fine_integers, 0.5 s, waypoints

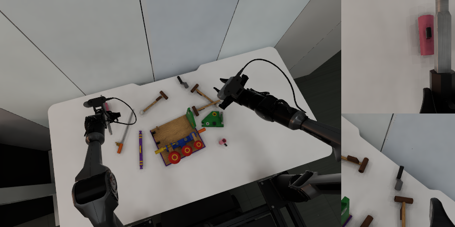R 443 -173 261, 80 26 -54, 49 -80 35, 35. L 535 324 74, 40 5 -92, -3 -100 -7, 22. Camera 197 119 916, 29 -10 -95, -33 -94 0
44267,-17338,26118,25261,9788,14803,3464,53529,32394,7357,-30133,611,-6235,2174

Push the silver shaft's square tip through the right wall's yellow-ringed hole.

39805,-10451,27575,29208,10329,19399,3386,51743,23588,13986,-26621,8921,-10080,0
